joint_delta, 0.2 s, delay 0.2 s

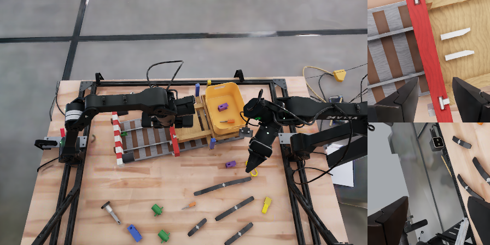R joints -5 61 55 -48 -51 46, -115 -208 255, -74 44 -50, 42 -27 -87, 57. L joints 8 119 109 -75 -9 -80, 84 50 148, 17 -8 -98, -3 -100 8, 32. Camera -315 -10 1017, 43 1 -90, -1 -100 -1

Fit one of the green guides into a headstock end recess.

R500500500500500500501 L484367386597575725501
